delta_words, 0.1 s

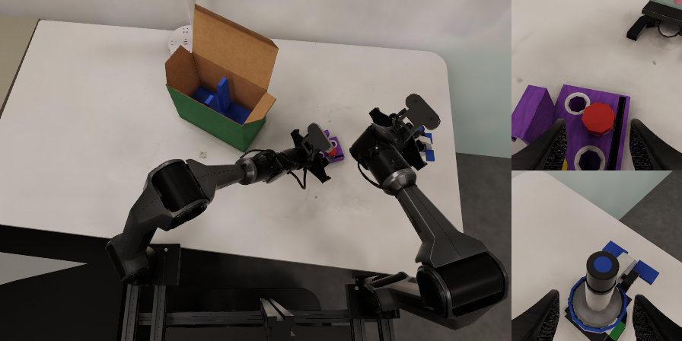R 357 670 333, 65 64 41, 53 0 -85, 51. L 198 820 356, 72 57 40, 48 1 -88, 43. Camera 878, 0 94 34, 100 0 0

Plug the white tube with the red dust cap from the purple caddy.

R open 1 L right 8 down 1 away 2 tipaway 0 open 1
